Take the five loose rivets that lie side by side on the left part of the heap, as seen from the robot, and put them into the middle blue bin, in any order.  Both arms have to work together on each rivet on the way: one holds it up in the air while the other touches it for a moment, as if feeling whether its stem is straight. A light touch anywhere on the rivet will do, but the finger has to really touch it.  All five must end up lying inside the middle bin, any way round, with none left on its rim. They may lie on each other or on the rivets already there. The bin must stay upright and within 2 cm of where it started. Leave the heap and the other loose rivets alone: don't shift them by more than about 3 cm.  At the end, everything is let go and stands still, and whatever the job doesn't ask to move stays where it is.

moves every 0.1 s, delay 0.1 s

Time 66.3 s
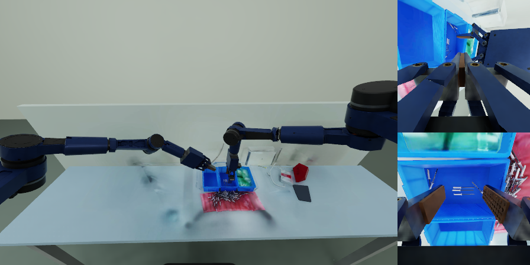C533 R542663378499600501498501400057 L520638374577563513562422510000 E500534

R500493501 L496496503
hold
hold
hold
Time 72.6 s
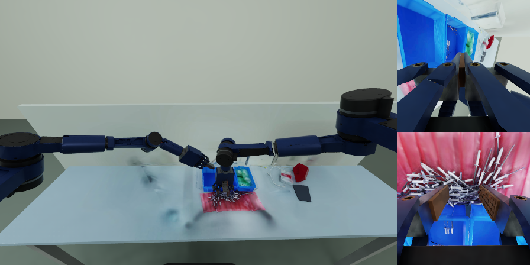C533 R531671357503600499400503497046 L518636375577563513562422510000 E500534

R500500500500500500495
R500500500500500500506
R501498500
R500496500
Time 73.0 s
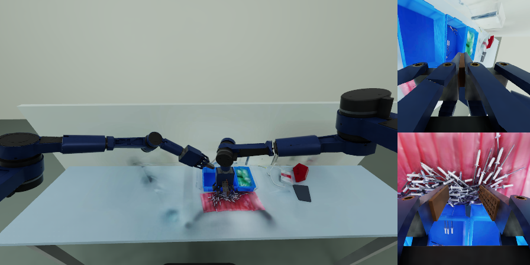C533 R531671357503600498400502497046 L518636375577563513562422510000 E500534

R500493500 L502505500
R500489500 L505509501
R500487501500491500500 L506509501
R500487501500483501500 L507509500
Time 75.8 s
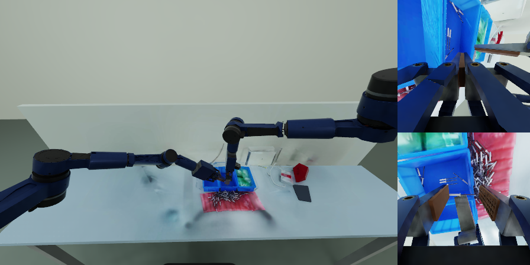C533 R538653369500600500487500401046 L534656370577563513562422510000 E500534

R502496503500491500500 L505498500
R500494501 L504491500
R500493500 L504488501
R500493500 L504488501
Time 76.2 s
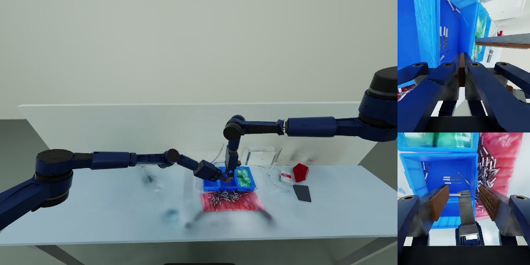C533 R538651370500600500498500400046 L536655370577563513562422510000 E500534

R500493500 L504488501
R500493500 L504488501
R500496501 L502493500
L500499500
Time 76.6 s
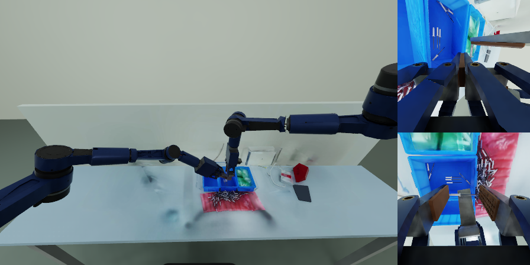C533 R539647371500600501498501400046 L537650370577563513562422509000 E500534

hold
hold
L495500499
L490500499
L490497499
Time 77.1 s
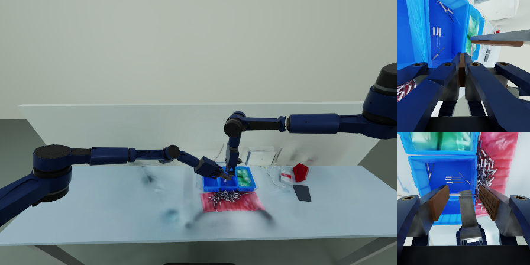C533 R539647370500600501498501400046 L536650370577563513562422509000 E500534

L490495501
R502505502 L490494501
R504509505 L490494501
R505510506 L491494501
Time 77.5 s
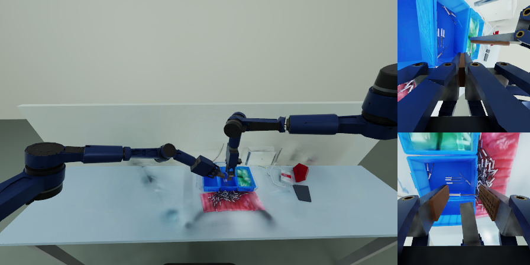C533 R539649371500600501498501400046 L532648370577563513562422509000 E500534

R505510506 L491494501
R505510506 L490493501
R505510506 L490493501
R504510505 L495497500
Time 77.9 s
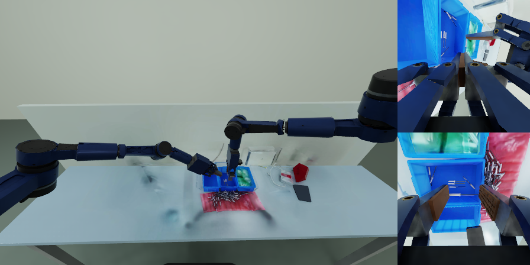C533 R541653374500600501498501400046 L528645370577563513562422509000 E500534

R505510505
R505510505
R504511505
R503511505
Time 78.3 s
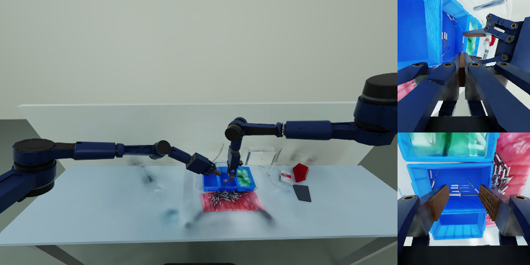C533 R543657376500600501498501400046 L527644370577563513562422509000 E500534

R503511503
R502512502
R502513502
R501513500
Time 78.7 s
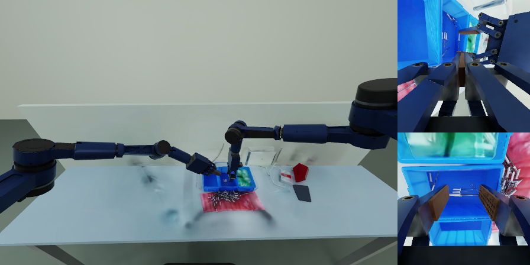C533 R544662378500600501498501400046 L527644370577563513562422509000 E500534

R500513500
R500513500
R500513499
R500513499
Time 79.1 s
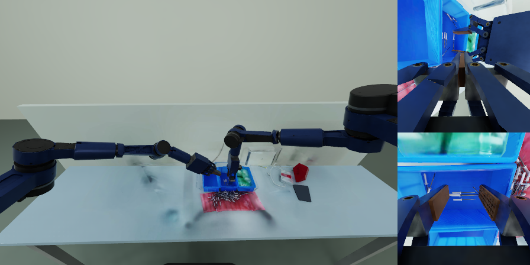C533 R544668378500600501498501400046 L527644370577563513562422509000 E500534

R500512499
R500509499
R500507500
R500504500500500500514
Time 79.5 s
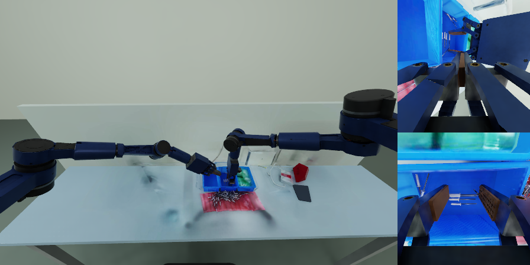C533 R544672378500600500498500400046 L527644370577563513562422509000 E500534

R500501500500500500511
R500500500500500500507
hold
hold
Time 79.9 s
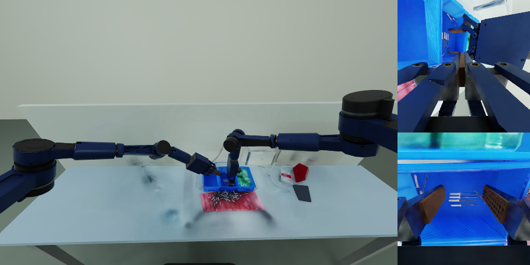C533 R544673378500600501498501400057 L527644370577563513562422509000 E500534

hold
R500495500 L497497502
R500490500 L493494504
R500489500 L491493505
R500489501 L491493505
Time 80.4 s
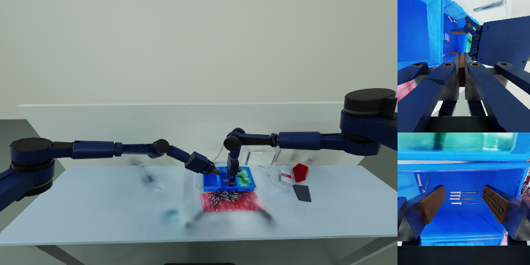C533 R544670378500600501498501400057 L525642371577563513562422510000 E500534

R500488501 L492493505
R500488500 L492493505
R501488500 L492493505
R501488501 L492493505
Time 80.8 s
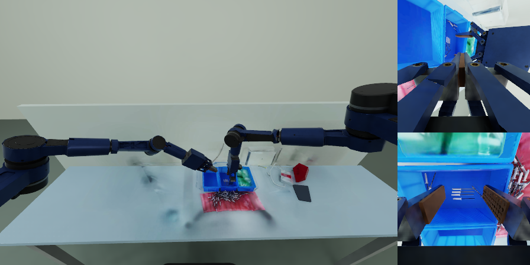C533 R544665378500600501498501400057 L522640373577563513562422510000 E500534

R500489501 L491493505
R500489501 L491493505
R500493501 L495496503
hold
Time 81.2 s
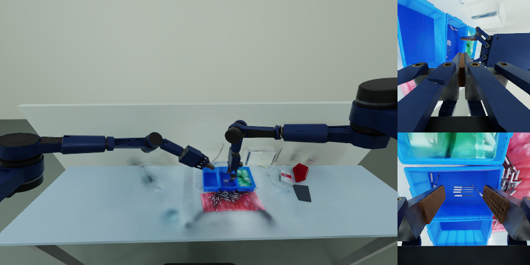C533 R544661378500600501498501400057 L518637375577563513562422510000 E500534

hold
hold
R497500496500508500500
R495500493500516500500
R495499492500517500500
